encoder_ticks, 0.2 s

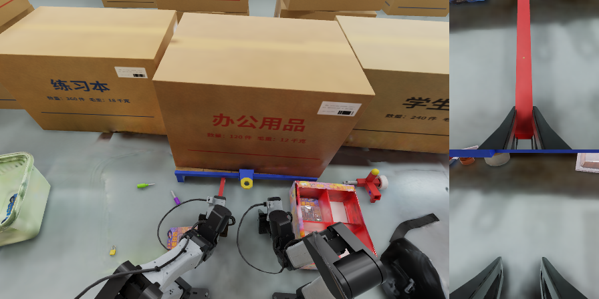R joints 24 93 10 48 9 10, 305 -93 18, 81 18 -56, 18 -98 -6, 41. L joints -32 68 19 0 -18 -19, 265 94 50, 70 -7 -71, -10 -99 0, 16. Camera -57 55 863, 62 2 -79, 5 -100 1
2325,3110,2166,2599,2154,2166,41,1684,2818,2265,2046,1845,1827,16

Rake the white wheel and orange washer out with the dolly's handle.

2325,3110,2166,2599,2154,2166,40,1688,2829,2271,2055,1850,1834,0
